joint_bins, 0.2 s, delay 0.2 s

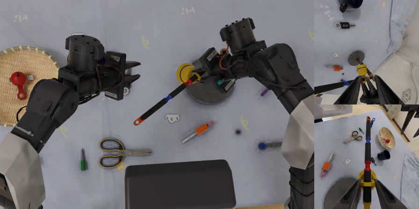R joints 24 118 -129 61 19 -107, 424 -100 234, 17 55 -82, 69 52 50, 28. L joints -28 106 -110 36 -19 -99, 429 65 295, 37 -67 -65, 78 -16 60, 27. Camera 168 32 1002, 23 -2 -97, -8 -100 0

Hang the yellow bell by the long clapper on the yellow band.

125 130 123 130 129 128 0 128 128 128 128 128 128 76
